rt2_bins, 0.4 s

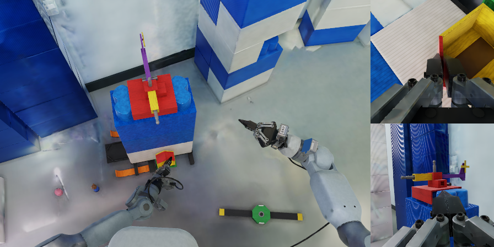R 497 -229 581, 34 91 24, 93 -36 6, 0. L 493 13 138, 84 -33 -43, -15 61 -78, 4. Camera 52 -42 1570, 40 0 -92, 4 -100 2

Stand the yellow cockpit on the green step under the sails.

0 128 128 128 128 128 128 255 128 128 121 128 128 128 255
